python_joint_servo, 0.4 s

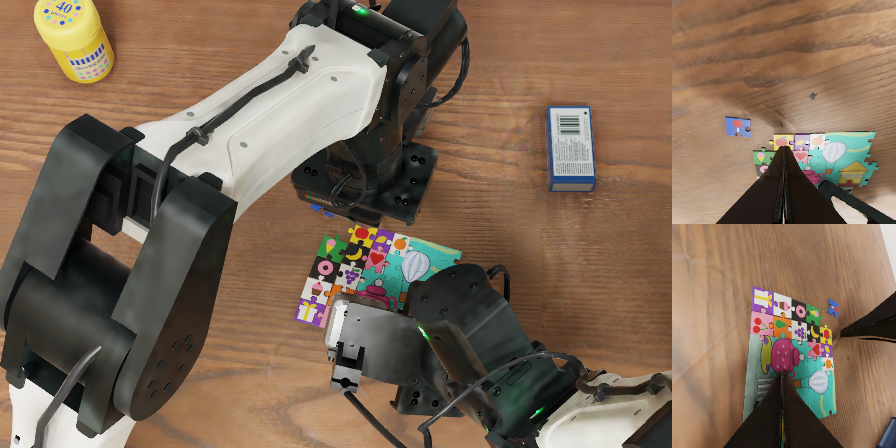R joints 43 104 29 33 2 -44, 281 12 15, 55 49 -68, 83 -21 52, 0. L joints -30 129 98 -60 0 -12, 367 39 33, -2 1 -100, -30 -95 0, 0. Camera 5 1 850, 39 7 -92, 6 -100 -5
right.servo_j([0.758, 1.820, 0.505, 0.571, 0.027, -0.767])
right.gripper.move(0.000)
left.servo_j([-0.516, 2.254, 1.714, -1.055, 0.006, -0.213])
left.gripper.move(0.000)

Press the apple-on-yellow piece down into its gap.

right.servo_j([0.757, 1.853, 0.482, 0.541, 0.025, -0.768])
left.servo_j([-0.516, 2.291, 1.691, -1.021, 0.013, -0.221])
